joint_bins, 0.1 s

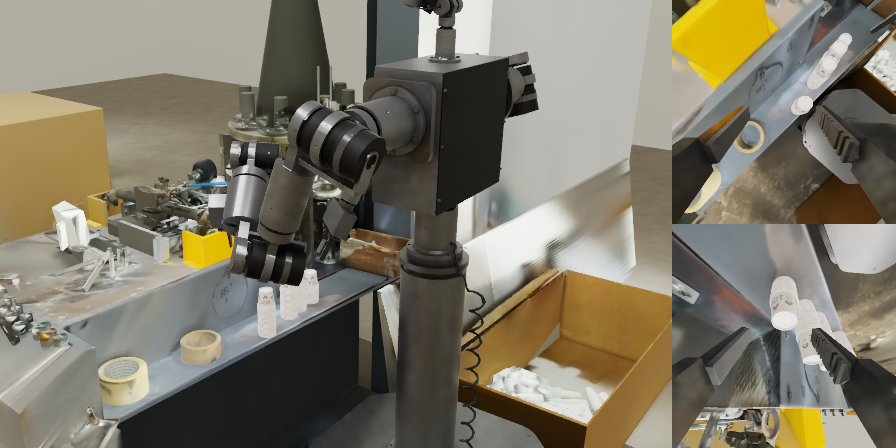R joints -17 101 120 58 -122 12 -111, 408 -87 149, 31 34 -89, -74 67 0, 52. L joints -108 -86 137 -120 -16 100 -7, 414 223 278, 30 -35 -89, -76 -65 0, 56. Camera -758 1444 939, 55 -76 -34, -81 -59 0

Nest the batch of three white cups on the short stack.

done
